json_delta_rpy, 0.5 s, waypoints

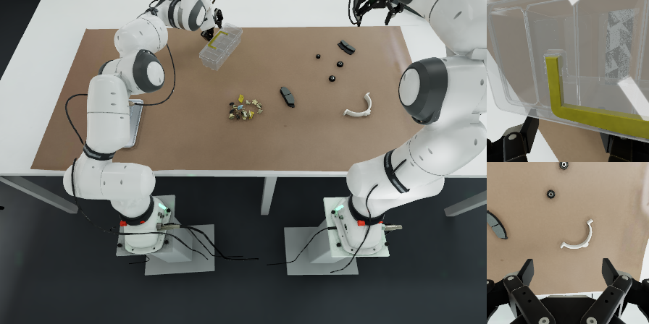R 520 -410 337, -6 -6 -100, -3 -100 6, 87. L 837 154 45, 33 -20 -92, -77 51 -38, 64. Camera -302 3 987, 43 2 -90, 1 -100 -2

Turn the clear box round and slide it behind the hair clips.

{"left": {"position": {"x": -27.8, "y": -69.6, "z": -1.4}, "rotation": {"roll": -1.1, "pitch": -1.3, "yaw": -18.8}, "grip": 0.74}}
